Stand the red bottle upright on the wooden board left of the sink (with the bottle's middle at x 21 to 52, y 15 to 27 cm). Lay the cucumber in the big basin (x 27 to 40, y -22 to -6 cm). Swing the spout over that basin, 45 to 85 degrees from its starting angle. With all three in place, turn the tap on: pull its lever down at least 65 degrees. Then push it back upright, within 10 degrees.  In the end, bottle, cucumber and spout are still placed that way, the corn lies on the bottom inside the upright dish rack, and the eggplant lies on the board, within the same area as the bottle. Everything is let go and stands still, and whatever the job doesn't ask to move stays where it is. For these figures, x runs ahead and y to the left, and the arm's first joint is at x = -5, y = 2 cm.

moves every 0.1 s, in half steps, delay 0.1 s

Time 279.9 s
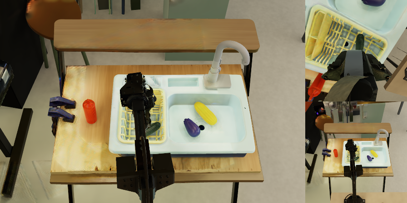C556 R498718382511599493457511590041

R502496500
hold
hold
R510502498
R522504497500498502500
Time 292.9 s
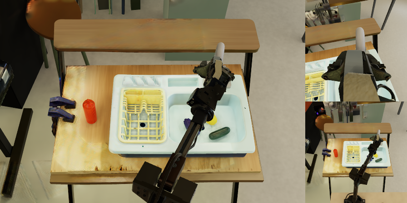C556 R545688404516559579402499521039

R519508437497516526500
R525518433498524538500
R536534452496534552500
R543542472497540560500
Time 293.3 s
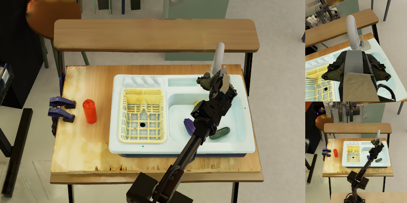C556 R547690394512562577409475534039

R546538496499544562500
R550536510499546566500
R549538516497544566500
R549538514497544564500
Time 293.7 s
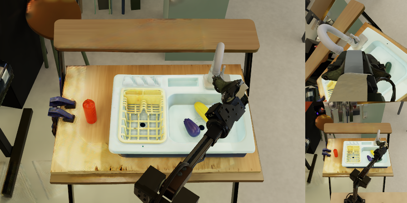C556 R552695395506565575444440557039

R535542528495538558500
R526540541492534554500
R511536562490526546500
R503532576488520539500
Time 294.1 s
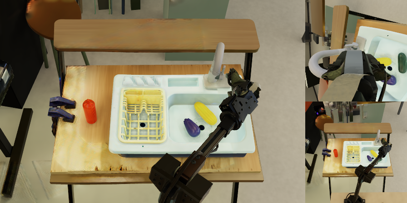C556 R558698403501567574488427567039

R494536578489510527500
R487546575491504520500
R494550554491502512500
R500550536492500504500
